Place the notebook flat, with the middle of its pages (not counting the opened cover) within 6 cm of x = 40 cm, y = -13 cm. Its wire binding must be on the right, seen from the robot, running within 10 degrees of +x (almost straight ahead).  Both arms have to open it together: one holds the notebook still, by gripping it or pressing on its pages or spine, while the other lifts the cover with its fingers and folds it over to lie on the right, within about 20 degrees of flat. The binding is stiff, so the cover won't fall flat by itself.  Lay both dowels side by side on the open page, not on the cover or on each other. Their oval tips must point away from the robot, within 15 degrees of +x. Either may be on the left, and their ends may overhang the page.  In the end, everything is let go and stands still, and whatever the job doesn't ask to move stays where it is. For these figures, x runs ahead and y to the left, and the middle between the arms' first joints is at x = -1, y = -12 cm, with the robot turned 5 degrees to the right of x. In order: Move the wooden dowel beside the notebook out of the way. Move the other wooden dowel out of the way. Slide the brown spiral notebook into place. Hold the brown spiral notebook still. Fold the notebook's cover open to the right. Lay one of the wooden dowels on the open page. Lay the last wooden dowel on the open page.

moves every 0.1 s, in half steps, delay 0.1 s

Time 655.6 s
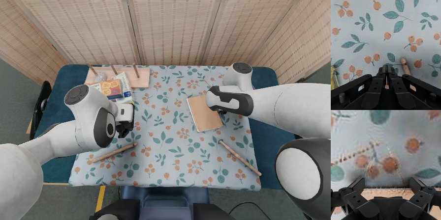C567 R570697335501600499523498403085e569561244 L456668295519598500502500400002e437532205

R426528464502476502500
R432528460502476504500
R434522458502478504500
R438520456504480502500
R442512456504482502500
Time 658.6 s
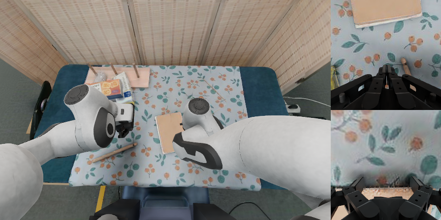C567 R526696295502600499516498401085e551545227 L456668295519598500502500400002e437532205

R430504462502512504500
R442500472504512504500e476496490
R438502470504512506500
R444502476504508506500
R452496484504508506500e482496490
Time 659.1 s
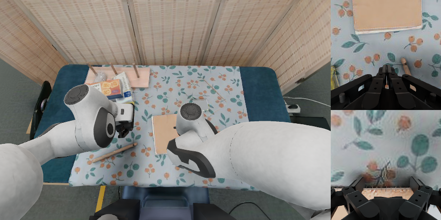C567 R521696291503600498511498401085e548544226 L456668295519598500502500400002e437532205

R448498482504508506500
R450496484504506504500
R460496490504506504500
R472498496504504504500
R482494502504502504500
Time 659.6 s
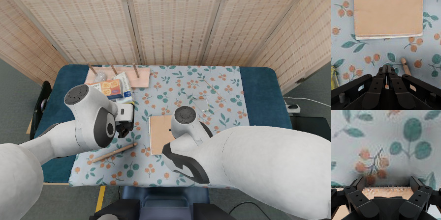C567 R515696287502600498506498400085e546544225 L456668295519598500502500400002e437532205

R486492504504502504500
R488492504504502504500
R500500500500500500500
hold
hold
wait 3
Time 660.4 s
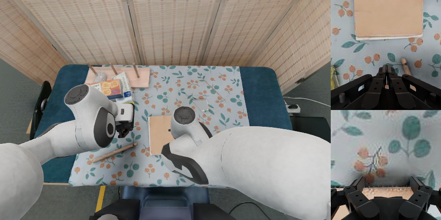C567 R515696287502600498506498400085e545544224 L456668295519598500502500400002e437532205

hold
hold
R510488500
R520476502
R522458502
R520442504
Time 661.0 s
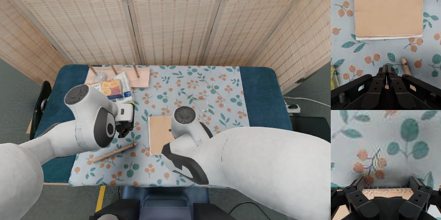C567 R517695287503600497505497400085e546543222 L456668295519598500502500400002e437532205

R510420506
R502404508
R482406522508480508492
R468416536512462512492
R454446556516440516480
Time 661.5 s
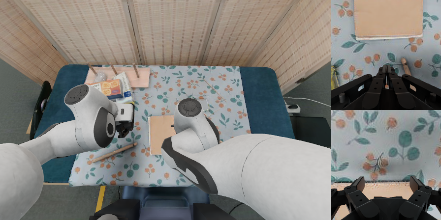C567 R517682289502600498509498400080e548538215 L456668295519598500502500400002e437532205

R446472568518428520488
R438492586522420522477 L512510510
R432502600524418524488 L522520518500498500499
R426510608524416524475 L534534532
R422514612524416526487 L544546542
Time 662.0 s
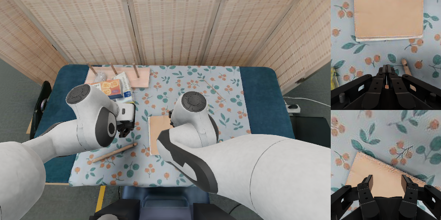C567 R509675298490599507552511416052e550538215 L457669296519598500501500400002e437532207

R418516614522416526477 L550554550500494500499
R418514616522416528488 L554556552500492500499
R416510616524418530477 L552552550500492500499
R416508618524418530488 L550548546500492500499
R420506614522422530479 L540540538500494500499
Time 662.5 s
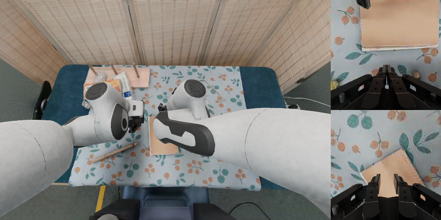C567 R498677313473596508586528458021e555545228 L465677303519598500502500400002e439536219

R422504608520424528490 L534534530
R432508594518436526486 L526528522
R442514582516448522495 L522526516502494502499
R454524562512468516495 L520524510502494502499
R464530546508482512500 L520524508502496502499
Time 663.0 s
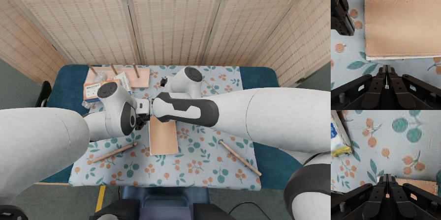C567 R487680325459591502591541499001e562557241 L470684307520598499503499400002e440541228

R470532532506492508500 L520524506
R472530526506496506500 L520526506
R476518528508498506499 L516518506502494502499
R482506534508500504499 L512512506502494502499
R490498538510500504499 L510504506502494502499
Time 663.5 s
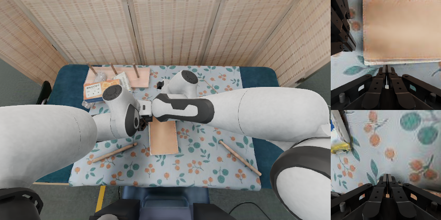C567 R483686324456590499590544504001e563563246 L472688307520598499503499400002e441543231

R494494540510500504499 L508498506
R496494540510500504499 L508496506
R496496538510500504499 L508498506
R496498532506500504499 L506498504
R496500520
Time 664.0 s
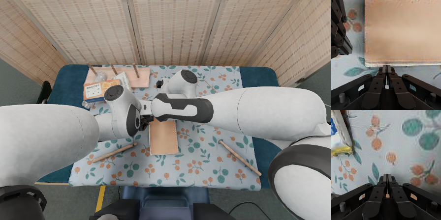C567 R482686327456590501590544505001e563564247 L473688308520598500505499400002e441543232

R496502510
R498500504 L492500500
R498496498 L492500500
R498494496 L496500500
R500494496
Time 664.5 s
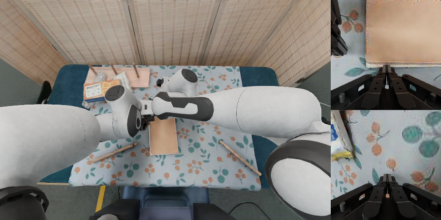C567 R482686330454589502589545505001e563567248 L473688308520598501506500400002e442543232

R500496496
R502498494
R504500494
R504500494
R504500494
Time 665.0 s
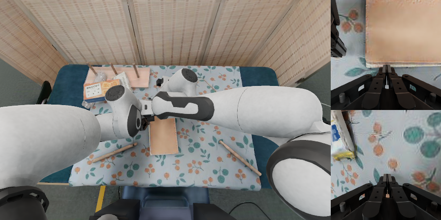C567 R481686330454589502589546506001e564567248 L473688308519598501505500400002e442543232

R504500494
R504500494
R504500494
R502500496
R502498498
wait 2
R502502498 L498504498
R502508496 L498506498
R502512494 L498510498
R502518494 L498512498
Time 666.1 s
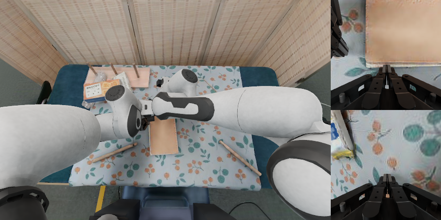C567 R481687329454589501589546506001e564567248 L473688308519598501505500400002e442543232

R502520496 L498516498
R502522498 L498516500
R502526500 L500514500
R502528502 L500510502
R500524504 L500508502
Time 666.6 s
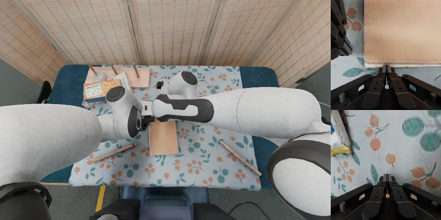C567 R482688327455589501589545506001e564567248 L473690307519598500505499400002e442544233

R498520506 L500506502
R496518510 L500504502
R496516510 L500504502
R496516510
R496516510
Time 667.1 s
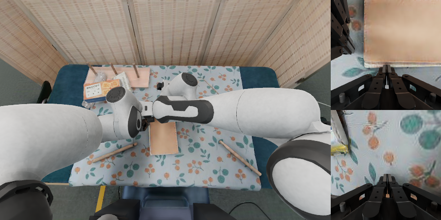C567 R482689326455589501589545506001e564567249 L473691308519598501506500400002e442544233

R496514510
R496512508
R494506506
R494500508
R496496508
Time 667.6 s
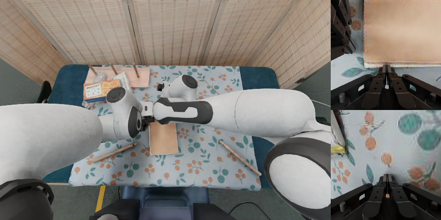C567 R482692326454589502589546506001e564568249 L473691308519598501506500400002e442544233

R498494508
R500496504
hold
hold
R500502496
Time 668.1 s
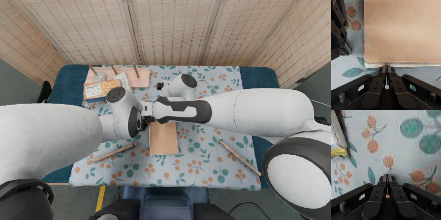C567 R482691328454589503589545506001e563569250 L473691308519598501505500400002e442544233

R500502496
R500500496
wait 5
L502504500
L502508500
L502510500
L500512500
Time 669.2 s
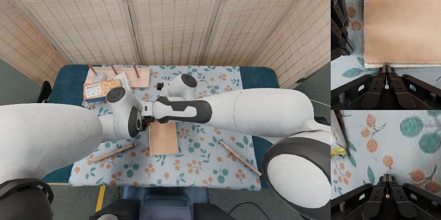C567 R482691328454589502589545506001e563569250 L473691308519598501505500400002e442545233

R500500494 L500514502
R500500488 L500520502
R502500482 L500526502
R502498476 L500534502
R502498472 L500540502
R502496470 L500546502
R502494474 L500546502
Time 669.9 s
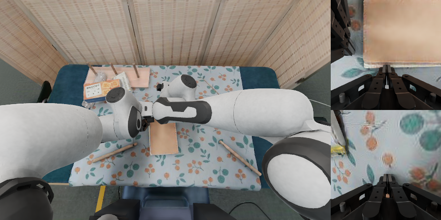C567 R482692326455589501589545506001e563569250 L473691308520598501505500400002e442545234

R504494470 L500546502
R506494466 L500546502
R506492462 L500546502
R508492460 L500546502
R508492464 L500546502
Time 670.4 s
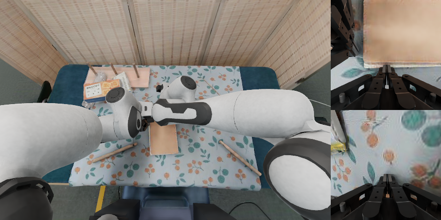C567 R481692325454589501589545506001e564568249 L473691308520598501505500400002e442545234

R508492470 L500546502
R508492476 L500546502
R508492478 L500546502
R508492482 L500546502
R508494484 L500546502
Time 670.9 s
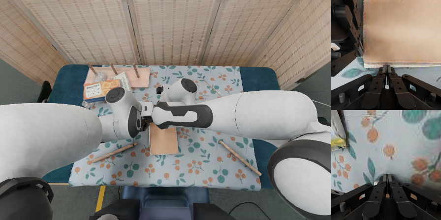C567 R481691322454589503589546506001e564567248 L473691308520598501505500400002e442545234

R506498484 L500546502
R506504484 L500546502
R504506484 L500546502
R504508484 L500546502
R504508484 L500546502
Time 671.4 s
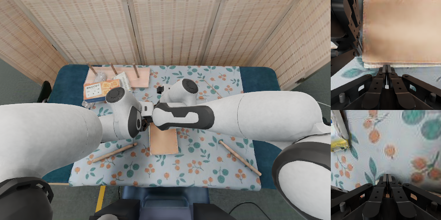C567 R482690322454589504589546506001e565565247 L473691308520598501505500400002e442545234

R504502482 L498548502
R504496478 L498548502
R504490476 L496548502
R504486474494498498499 L494550502
R504484474488498496499 L492550500
R504484476480496494499 L490550500
R504484476474494494499 L490550500
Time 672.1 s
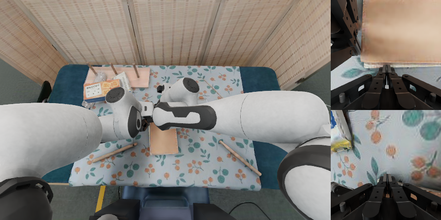C567 R482686322454589504589545505001e565563246 L473691308520598501505500400002e442545234

R502484476470492492499 L490550500
R502484478466490494499 L490550500
R502486478464490494499 L490550500
R498494478472490496499 L490550500
R498498478472492496499 L490550500
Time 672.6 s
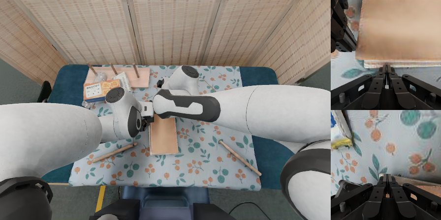C567 R484681322458590490590543502001e565562245 L473691308520598501505500400002e441545234

R496500478472492494499 L490550500
R496502478472492494499 L490550500
R494504478470490494499 L490550500
R492506478468490494499 L490550500
R490510478468490494499 L490550500
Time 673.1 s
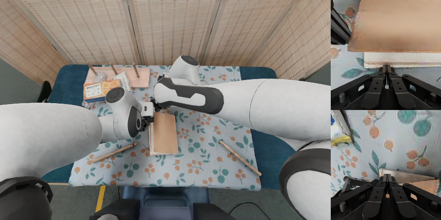C567 R486677323461590481592540500001e564562245 L473691308520598501505500400002e441545234

R488514478474492496499 L490550500
R484520478480492498499 L490550500
R482522478484494500499 L490550500
R482522478486494500499 L490550500
R482522478486494500499 L490550500
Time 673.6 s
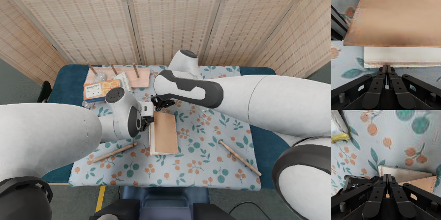C567 R487676323462589475592539499001e564564247 L473691308520598501505500400002e441545234

R482520478486494500499 L490550500
R482520478488494500499 L490550500
R482520478488494500499 L490550500
R486520492478492498499 L490550500
R488518504470490496499 L490550500
R488518516462490496499 L490550500
R488520528460490496499 L490550500
R480538526460490496499 L490550500
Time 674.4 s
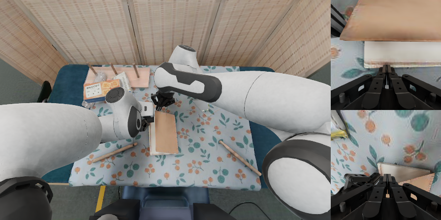C567 R488675323465587465593537497001e562569250 L473691308520598501505500400002e441545234

R474556524462490496499 L490550500
R470570522466490494499 L490550500
R472578524468492492499 L490550500
R480568520478496494499 L490550500
R490554514488498496499 L490550500
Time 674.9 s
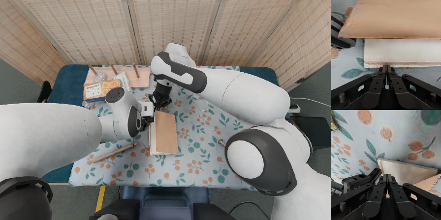C567 R484681321470575441594533494001e554587258 L473691308520598501505500400002e441545234

R500538504494500496499 L490550500
R508524494 L490550500
R510514488498498496499 L490550500
R510514480 L490550500
R514506480498496494499 L490550500
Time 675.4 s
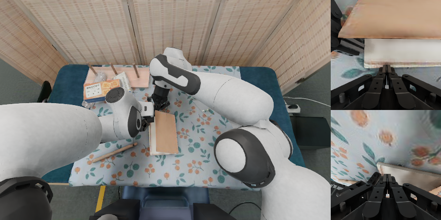C567 R483685319470573439594533493001e552593259 L473691308520598501505500400002e441545234

R518498484500498494499 L490550500
R524486494502496490499 L490550500
R534478500502496488499 L490550500
R544470500502494484499 L490550500
R552466500502492480499 L490550500
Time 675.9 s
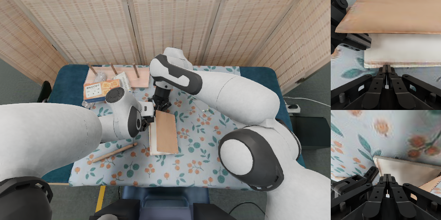C567 R486681317474574438596529494001e553588258 L473691308520598501505500400002e441545234

R564464500502490476499 L490550500
R574464500502490472499 L490550500
R584466500504488468499 L490550500
R590468500504488468499 L490550500
R594468500508488468499 L490550500
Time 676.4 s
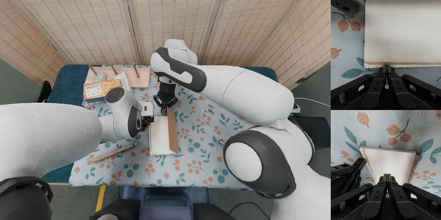C567 R498673318487578438599516499001e554581256 L473691308520598501505500400002e441545234

R598468498512490470499 L490550500
R574478498510492476499 L490550500
R576476494520494482499 L490550500
R582476492530496486499 L490550500
R568484492528496490499 L490550500
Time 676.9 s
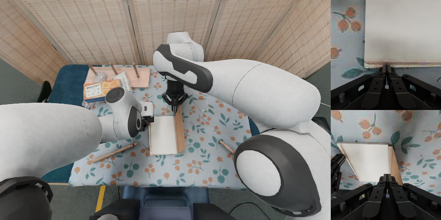C567 R510667318499583445600504503001e557570250 L473691308520598501505500400002e441545234

R580492488534496492499 L490550500
R584504488542494496499 L490550500
R588526492550492498499 L490550500
R592536488552492500499 L490550500
R586548488552492500499 L490550500
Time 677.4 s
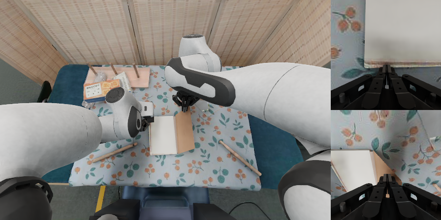C567 R524668317499595468600501501001e562554238 L473691308520598501505500400002e441545234

R576554490552492500499 L490550500
R552540496538490498499 L490550500
R536540502530490498499 L490550500
R526536512526490498499 L490550500
R518528522522492498499 L490550500
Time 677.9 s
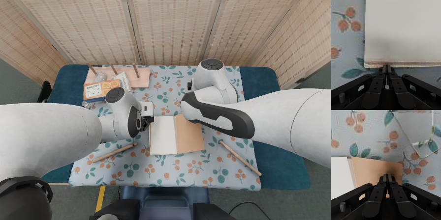C567 R534677313500599489600501501001e565546229 L473691308520598501505500400002e441545234

R516530524518492500499 L490550500
R514526526514494498499 L490550500
R512524528514496498499 L490550500
R508518530510496498499 L490550500
R502518530508496500499 L490550500
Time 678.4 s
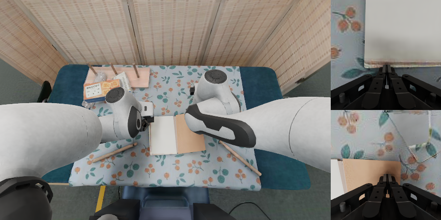C567 R538682313500600497600500503001e566546228 L473691308520598501505500400002e441545234

R498520530506496500499 L490550500
R498520532506496500499 L490550500
R498526532506496500499 L490550500
R496530534504496500499 L490550500
R496532534 L490550500
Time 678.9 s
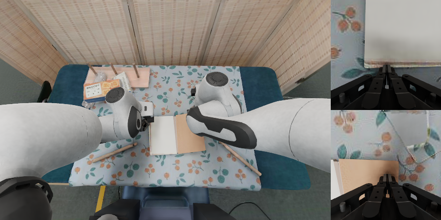C567 R539683313500600498600500503001e566546228 L473691308520598501505500400002e441545234

R494526534 L490550500
R492522536 L490550500
R490516536506498500499 L490550500
R490514538506498500499 L490550500
R490512538506496500499 L490550500
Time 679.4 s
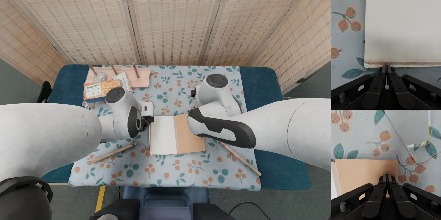C567 R539685312500600497600500503001e567547230 L473691308520598501505500400002e441545234

R490514536504496498499 L490550500
R490512532 L490550500
R492510528 L490550500
R496506520 L490550500
R500502510 L490550500
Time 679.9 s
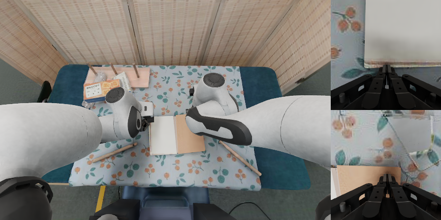C567 R538687316500600499600500505001e566549232 L473691308520598501505500400002e441545234

R504498502 L490550500
R504496496 L490550500
R502494494 L490550500
R502494494 L490550500
R502494494 L490550500
R502494494 L490550500
R502494494 L490550500
R502494494 L490550500
R502494494 L490550500
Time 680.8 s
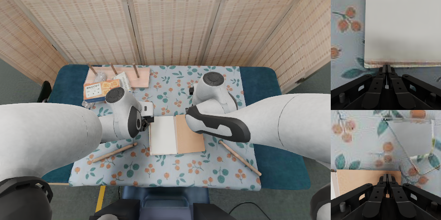C567 R538688318500600499600500505001e567550233 L473691308520598501505500400002e441545234

R502494494 L490550500
R500494496 L490550500
R500496494 L490550500
R498498494 L490550500
R498500494 L490550500
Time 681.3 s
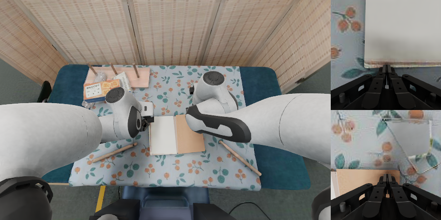C567 R539687318501600499600499505001e566549233 L473691308520598501505500400002e441545234

R498502494 L490550500
L490550500
L490550500
R500480502 L490528500
R500460502 L490506500
